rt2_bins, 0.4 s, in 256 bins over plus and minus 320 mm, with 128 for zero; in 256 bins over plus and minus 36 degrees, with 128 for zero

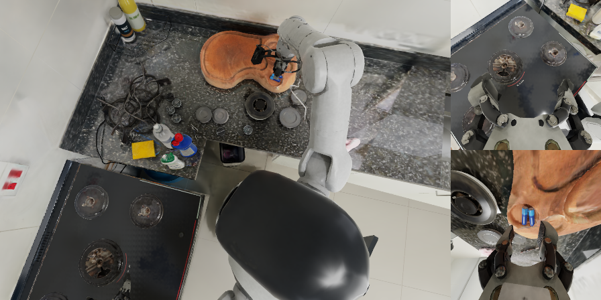R 310 -591 91, 0 -1 -100, 23 -97 1, 50. L 354 447 179, 74 -32 -59, -37 -93 4, 120. Camera 197 -8 1010, 11 -17 -98, -83 -56 0

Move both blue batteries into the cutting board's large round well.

0 128 128 123 128 128 128 146 128 128 128 128 128 128 0
